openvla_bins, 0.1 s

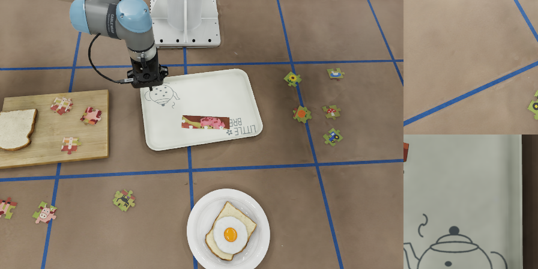R -170 -159 927, -5 41 91, -98 15 -12, 0. L 619 -77 725, -17 59 79, -93 -35 7, 54. Camera 828, 5 -41 -91

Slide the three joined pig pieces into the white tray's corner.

128 128 129 128 128 128 0 128 128 128 128 128 128 159
